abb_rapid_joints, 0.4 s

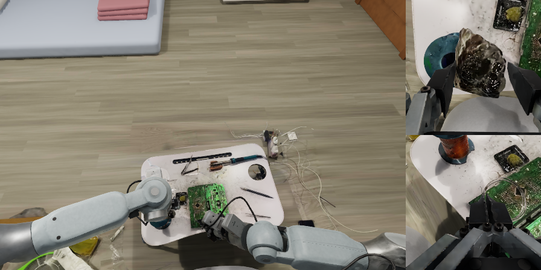R joints -23 47 -49 126 60 -42 26, 320 80 343, 36 61 -71, 86 -51 0, 2. L joints -27 -31 74 -124 -155 11 -74, 363 195 368, 14 2 -99, 16 -99 0, 53. Camera 133 72 1219, 55 -3 -84, -5 -100 0
T_ROB_R: MoveAbsJ [-23.1,46.6,-48.9,126.4,59.9,-41.8,26.3], vmax, fine, tool0;
T_ROB_R: g_MoveTo 2.1;
T_ROB_L: MoveAbsJ [-26.7,-30.8,73.6,-123.5,-155.0,11.0,-73.9], vmax, fine, tool0;
T_ROB_L: g_MoveTo 52.9;

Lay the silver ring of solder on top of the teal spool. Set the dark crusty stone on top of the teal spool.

T_ROB_R: MoveAbsJ [-16.9,53.8,-56.1,124.0,62.5,-42.1,28.7], vmax, fine, tool0;
T_ROB_R: g_MoveTo 0.0;
T_ROB_L: MoveAbsJ [-25.9,-25.7,74.5,-124.0,-153.8,10.0,-72.6], vmax, fine, tool0;
T_ROB_L: g_MoveTo 11.5;
